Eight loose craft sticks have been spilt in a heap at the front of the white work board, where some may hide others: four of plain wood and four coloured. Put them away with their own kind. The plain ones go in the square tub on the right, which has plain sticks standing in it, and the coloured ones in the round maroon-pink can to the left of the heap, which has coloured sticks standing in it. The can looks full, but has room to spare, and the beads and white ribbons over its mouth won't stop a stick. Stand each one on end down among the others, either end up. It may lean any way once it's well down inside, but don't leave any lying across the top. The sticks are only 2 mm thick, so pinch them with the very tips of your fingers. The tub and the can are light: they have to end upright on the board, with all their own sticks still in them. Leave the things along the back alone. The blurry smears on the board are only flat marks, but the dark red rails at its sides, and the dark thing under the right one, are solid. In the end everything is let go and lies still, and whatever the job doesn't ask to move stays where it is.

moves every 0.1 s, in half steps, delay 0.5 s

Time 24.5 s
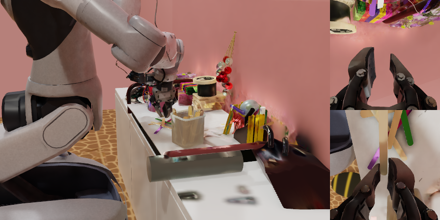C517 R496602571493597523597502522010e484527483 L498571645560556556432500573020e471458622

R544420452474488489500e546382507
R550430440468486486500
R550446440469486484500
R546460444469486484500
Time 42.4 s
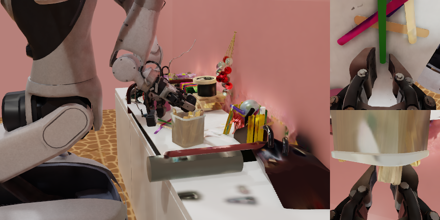C517 R523585542585553495506500600020e492479535 L494617604514596477416499445014e461493662

L500500500500500500495
L500500500500500500495
L500500500500500500495
R496490499501500506500 L500492500500500500507
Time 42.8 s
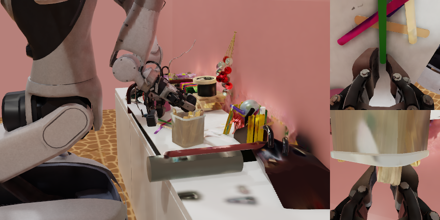C517 R523585542585553495506500600020e492479535 L494617604514596477416499445007e461493662

R494480501502500511500 L500484500
R494462499501500516500 L500470498
R490454498500500522500 L503458496
R492446500502500523500 L505454495
R491444502504500521500 L505456495
R498464502502500511500 L503472494e491490515
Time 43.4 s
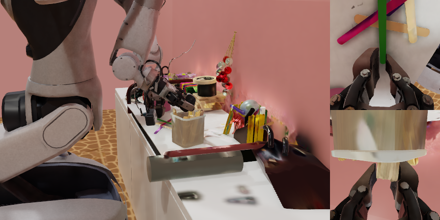C517 R522584543583556495506499600020e492474533 L494616605514596477416499445007e461492662

R504484501 L503486494e494502509
L499494494
L499496494
L501496494
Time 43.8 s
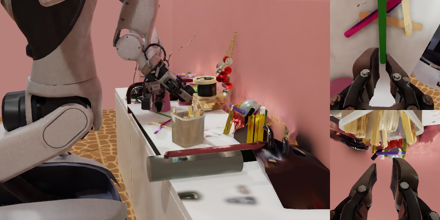C517 R520575542571570496506500600020e490461527 L493609605514596477416499445007e460488664

L501498496
hold
hold
hold
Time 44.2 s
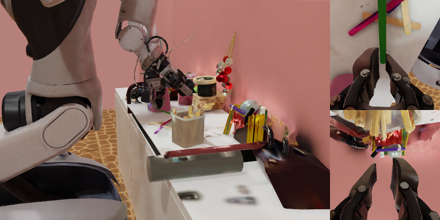C517 R520573543571570496506500600020e489456524 L494607605514596477416499445007e459487666

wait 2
L500478510507502503500
L500456520513504507500
L510422533518508510500
L510400543524510513500
L517390548526512511500
L514392552528512512500e489438506
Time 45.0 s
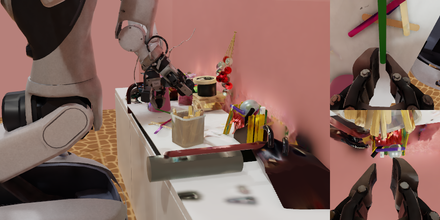C517 R520573543571570496506500600020e489456524 L493605606511597480416499446007e459483666

L515404560530512512500e489450502
L512414562528510512500
L514432564531512510500
L512446562533512510500
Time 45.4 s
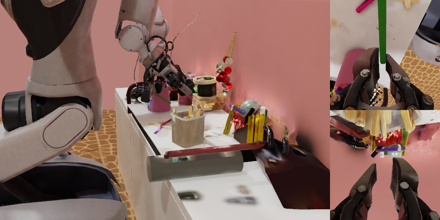C517 R520573543571570496506500600020e489456524 L493586616499600499412499453007e459472666

L508460554534512513500
L509468551535512511500
L508476542535512509500
L505480538535512511500e526472428
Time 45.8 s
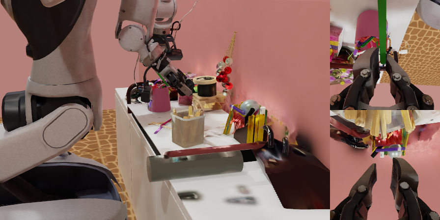C517 R520573543571570496506500600020e489456524 L494570629490597522408499461007e459463663

L504484531535512511500e528472418
L510480534538512505500
L505484527537512507500
L504488521535512507500e522504419
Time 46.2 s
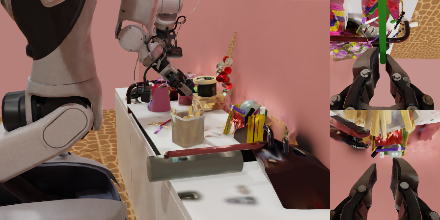C517 R520573542571570496506500600020e489456524 L495564638486589544405500469007e463459655

L503494517535512507500e519504412
L506486522538514505500
L504492513522508502500
L500498510520506502500e503508442
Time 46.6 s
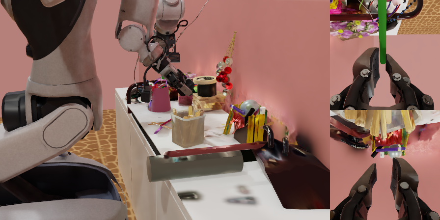C517 R520573542571570496506500600020e489456524 L496560644485573567403501478007e467457641

L503492515528508501500e505514423
L506490511524510501500
L504492513524508501500
L503492515530510502500
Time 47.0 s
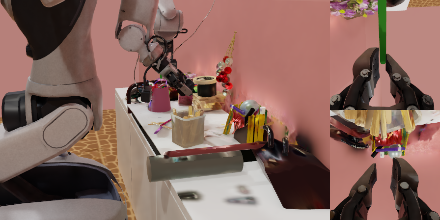C517 R520573542571570496506500600020e489456524 L496558647488556582401500486007e471459626

L502496511522508502500e495522440
L503496507510502500500
L503496505
hold
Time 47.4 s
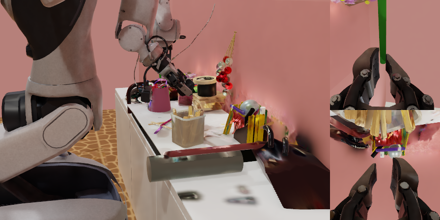C517 R520573542571570496506500600020e489456524 L496556650494538592400501493007e471462615

hold
hold
R498494489501502506500 L502516498
R496490477502502513500 L503532496
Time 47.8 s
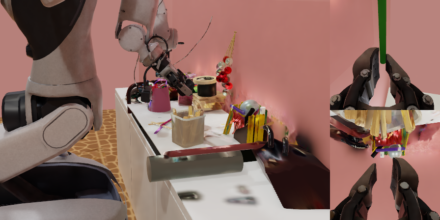C517 R520573542571570496506500600020e489455523 L496556651495532595400501495007e471466608

R499478461502504521500 L503552494498502500500
R497474451501506527500 L505566497
R504476468501504515500 L500544498
R502478468501504515500 L502546498
R494478456503506527500 L509560498
R505478466503506515500e478474447 L502544498
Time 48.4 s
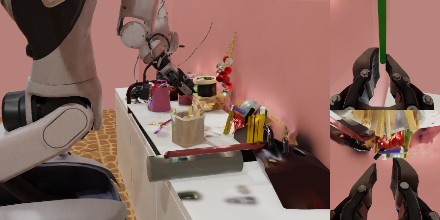C517 R519572538563578496507500600020e487451518 L497561650496532595400501495007e471470608

R508476467502506513500 L502536498
R496478456503504525500 L506542499
R504468446505506527500 L500538498
R507466444503508527500 L500524498
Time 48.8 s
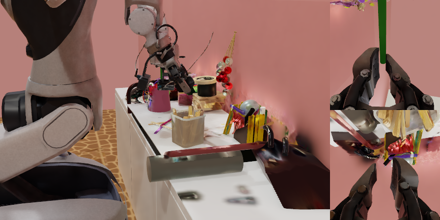C517 R517568530548588495510500600020e482442507 L498573649496532595400501496007e472480608

R510478467502506513500 L504510501502500500514
R512490490e495500485 L502504500502500500514
L502500500500500498509
R504498503
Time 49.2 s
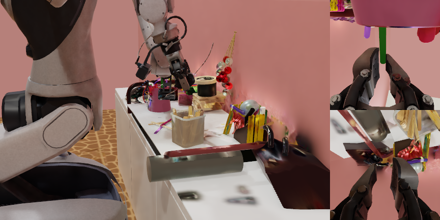C517 R516564520529596496513501599020e476436495 L498581649496532594400501495007e471489608

R504498503
hold
hold
L501488496492500500500
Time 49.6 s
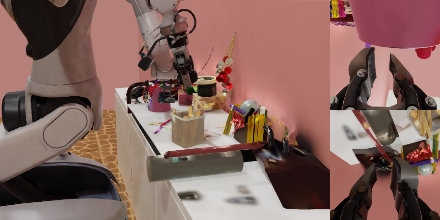C517 R517562517526597496515501599020e473434491 L499582649496532595400501495020e471491608

L499476494484500501500
L503458486472500499500
L502448480464502497500
L504464458464506497500
L502490439465510499500e498440540
L499516431475510501500e503488527
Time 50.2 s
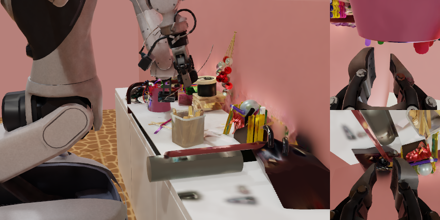C517 R517562518526596496515500599020e473434491 L498579648496541591400500496020e472482609

L495530432485506501500
L497538430490506500500
L499526453494504501500
L499524455494504501500e504528503
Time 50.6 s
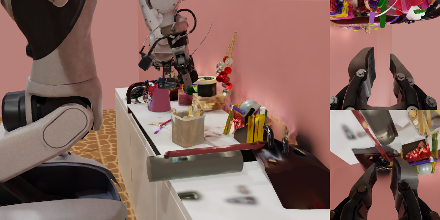C517 R517562518526596496515500599020e473434491 L499575639501561579400501500020e472469612

L499530443492506500500e504536501
L495540432487504502500
L497526455492504500500
L499526455494504501500
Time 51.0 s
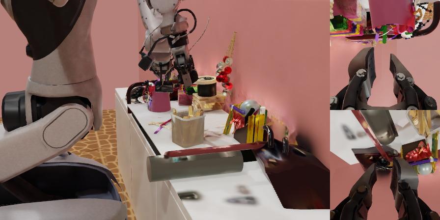C517 R517562518526596496515500599020e473434491 L499580628503566575400501504020e472471613

L501532443492506500500
L499538433487508502500e498544491
L499526455491506502500e499534504
L494530456489504504500
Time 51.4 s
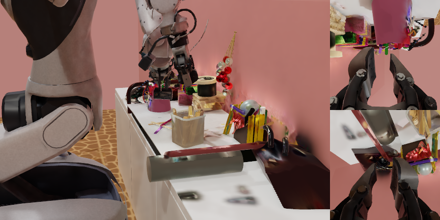C517 R517562518526596496515500599020e473434491 L499586617506570571400501508020e472478610

L499536445484508501500
L497542434481512502500
L498526459489508502500e498532508
L499524465485508503500e501528525
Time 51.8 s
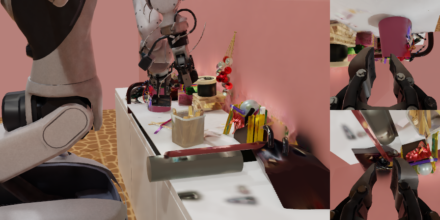C517 R517562518526596496515500599020e473434491 L499592606509575566401500513020e472483608

L495530460478510508500
L493528462480512506500
L496516481489506502500
L495512485487508506500e503518535
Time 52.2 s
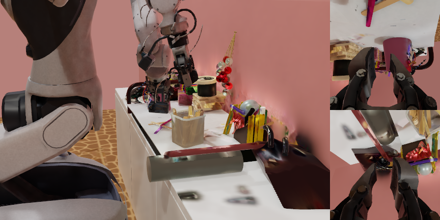C517 R517562518526596496515500599020e473434491 L500598597513580558402501520020e472487608

L498514481482512507500e503520549
L492516480480510508500
L493512484487508506500
L498508491491506504500
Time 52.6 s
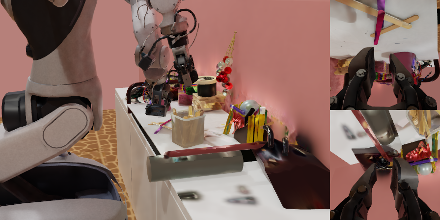C517 R517562518526596496515500599020e473434491 L499603590513587547403501526020e472490612

L500508490489508504500e498516530
L500508490489508506500e497518536
L492510486486506508500
L497508485487506506500
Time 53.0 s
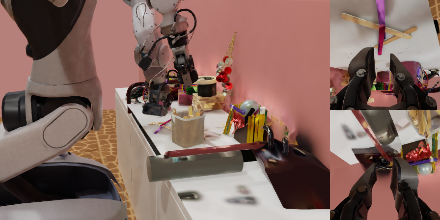C517 R517562518526596496515500599020e473434491 L499606587513592536406500534020e472492618

L497504495493504503500
hold
hold
hold
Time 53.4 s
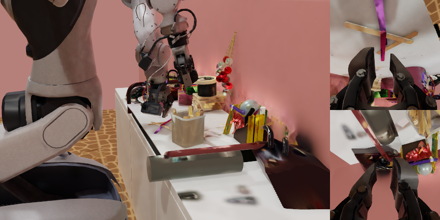C517 R517562518526596496515500599020e473434491 L499608584512596527408500540020e472494622

hold
L500508500
L498518498
L498524500
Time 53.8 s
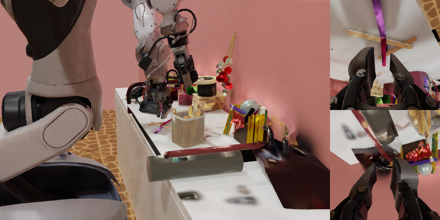C517 R517562518526596496515500599020e473434491 L499608584511596524409500542020e472495624

L496526499
L498522502e491532502
L498518500e491530506
L496514499
L498508500
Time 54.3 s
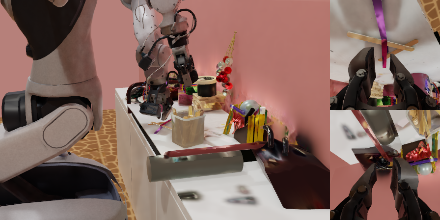C517 R517562518526596496515500599020e473434491 L499611583511596524409500542020e471497624

L500506500
L500504500
L498502500502500500495
L498502500502500500495e497512506
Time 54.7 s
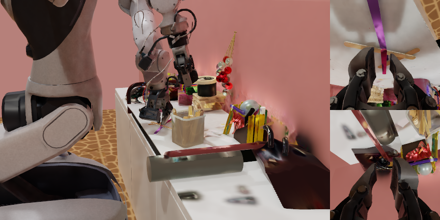C517 R517562518526596496515500599020e473434491 L499614583511596524409500542020e471500624

L498502500500500500494e497510507
L498502500498498502494
L500500500500500500494
L502500502502500500495
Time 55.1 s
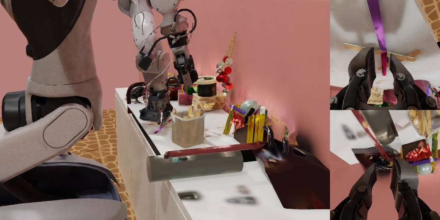C517 R517562518526596496515500599020e473434491 L499615583511596524409500541019e470501624

L502500502500500500495
L500500500500500500495
L498500500500500500495
L498500500500500500495
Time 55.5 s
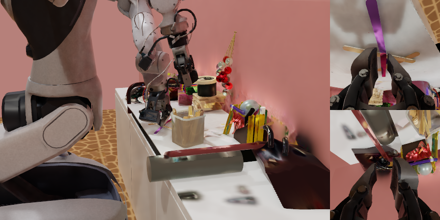C517 R517562518526596496515500599020e473434491 L498615583511597524409500541010e470502624

L498500498500500500507
L500492500
L500484500
L502470500
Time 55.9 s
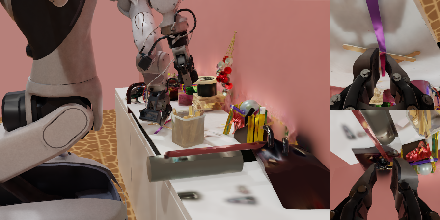C517 R517562518526596496515500599020e473434491 L498615583511596524409500541007e470502624

L504460501
L504458499
L504460499e502486521
L502476500e501496516
L500492498
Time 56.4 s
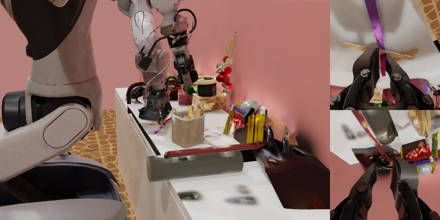C517 R517562518526596496515500599020e473434491 L498612583510596524409499541007e470501625

hold
hold
hold
R500500500500504502500 L502480513496496501500
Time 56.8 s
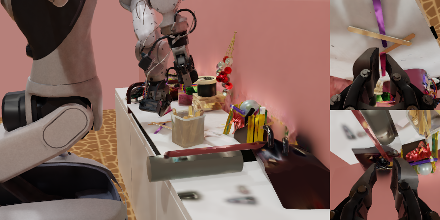C517 R517562518526596496515500599020e473434491 L499605583511596524409500541007e471498628

R500500500501506504500 L501462525489490504500
R498502500503506507500 L506446534485486505500
R498502500500508508500 L503440537485486505500
R498502498500510508500 L503436537485486505500
R500502500501506504500 L502462521489492502500
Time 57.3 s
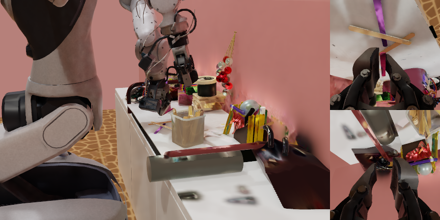C517 R517561517526597495516501599020e473435491 L498604584510597523409500541007e471496632

R495508515501506504500 L504462523489492502500e484484552
R490512531501508506500 L496450532485490505500
R491512537500508508500 L504440544483484503500
R496508522501504504500 L503462525489490502500
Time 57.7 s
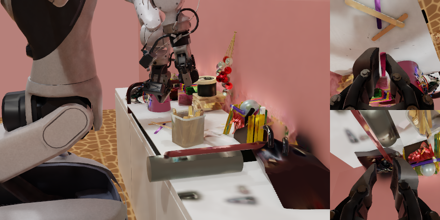C517 R518561518521598495521500598020e473435491 L498593592503599513405499531007e470489644

R493514537501504504500 L503468527489492502500
R487520557501508506500 L499460538485490503500
R486524571502506509500 L504452554485486501500
R491516547501504506500e523522517 L502468533490490500500
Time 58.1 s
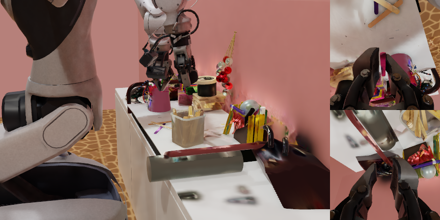C517 R516563523517598495526500597020e476437494 L498583599500600504402500522007e465483658

R491516547501506504500e523524517 L502474533487490502500
R486522562505510507500 L500470543483488503500
R484524572504508509500 L505466556484484501500
R489516547501504506500 L501476535490490500500
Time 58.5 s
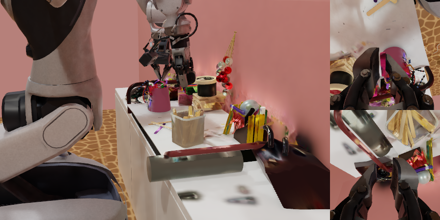C517 R515566533513599495531501595020e480440499 L498576607499600494401500515007e458479668

R489522545502508509500 L502482531488488500500
R487530555504514513500 L500482533484486501500
R487536565506514513500 L503482545484484501500
R491524545504510509500 L501488529488490500500
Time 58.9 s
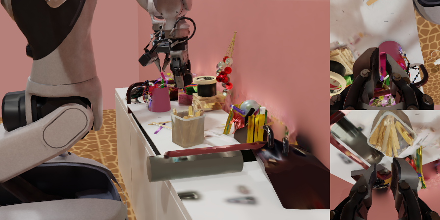C517 R512570544508600497536500593020e485445505 L498570615498599484400499506007e449477677

R491532537504514511500 L503490529488488498500
R489546545508520514500 L500488531482486499500
R487550544508518514500 L499490536482484500500
R489556537509522516500 L501490537478480498500
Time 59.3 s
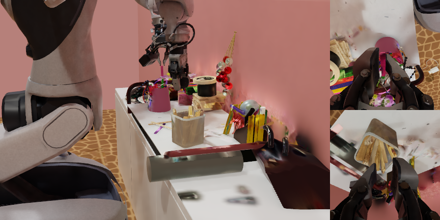C517 R511574554501600499544500590020e488450511 L498567621499597474400499498007e441476683

R491562535512526521500 L503488537474476495500
R491560527516530521500 L501490537474474495500e443500520
R492554521517532520500e524570472 L500492533474476495500e448500516
R493548513508518514500e515558485 L498494530475476493500
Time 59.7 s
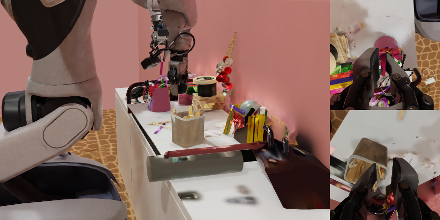C517 R509582562493600504554500584020e492459515 L499564627503593463401499489007e432477688

R493542513503504507500 L501496527473474493500
R493532515 L498496520473476491500
R491528513 L499498518476476489500
R494526511 L497498516476476489500
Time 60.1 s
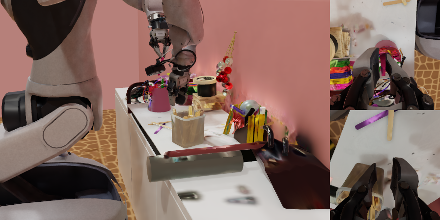C517 R508595568482597518570500571020e496472516 L499561634517582446405500470007e419478693

R494524509 L497498514476476489500
R495522507 L495500513478478490500
R495518507 L494502511482482490500
R495514505 L494504509487486493500
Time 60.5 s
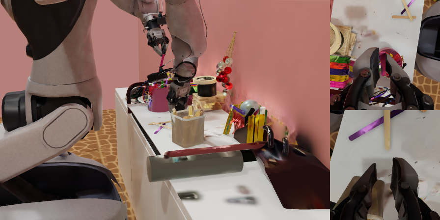C517 R507600570481596518571501570020e498479515 L500559638532570436410500455007e411479695

R495514505 L494504509487486493500
R495516505 L497500507486486489500
R495516505 L494502509486486489500
R495510503 L495504505491490496500
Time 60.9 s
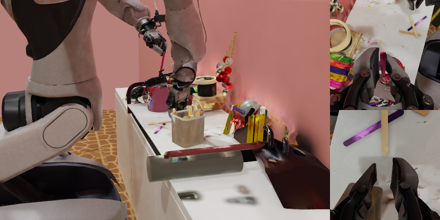C517 R507604572480596519571501571020e498482517 L501558640548555432419500442007e404480695

R496506501 L494506501
R498506502
R498506500
R496504499
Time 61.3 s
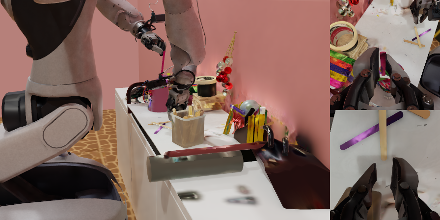C517 R507607573480596519571501571020e498484518 L501557642560544433425500434007e401480695

R496502499
R496502499
R496502499
R496502499
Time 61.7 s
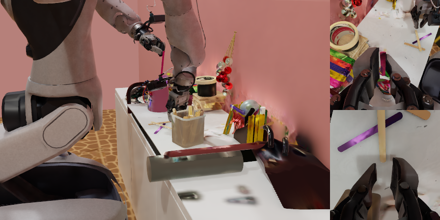C517 R507608573480596519571501571020e498485519 L500557642560543433426499432007e400481695

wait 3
R498508502 L500518502
R495516503 L497536504
R497522504 L495558503
R498526502498498498500 L497570504
R500522502 L499574506
R500516500 L501572506
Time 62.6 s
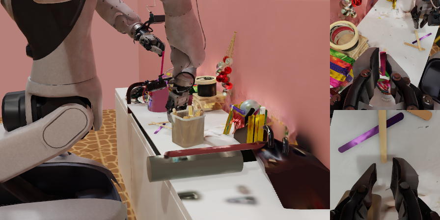C517 R506609573480596519571501570020e498487520 L500560642561543433427498432007e402482695

R504510499 L501562506
R502508500 L501554504
R500506500 L501538504
L500524502
